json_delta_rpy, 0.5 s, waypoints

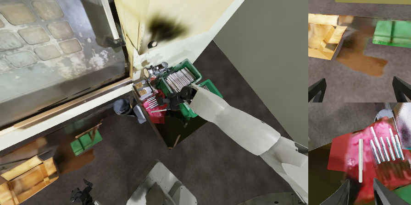R 556 -490 147, 18 26 -95, 80 -60 -1, 32. L 606 300 -295, 80 11 -59, 2 -99 -16, 89. Base. Head -50 31. Camera 574 -214 788, 7 -35 -93, -72 -66 20

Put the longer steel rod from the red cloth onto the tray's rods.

{"right": {"position": {"x": -1.7, "y": 10.6, "z": -33.4}, "rotation": {"roll": -0.4, "pitch": -0.2, "yaw": -0.3}}, "base": {"forward": -0.1, "left": 0.0, "turn_left": 0.0}}
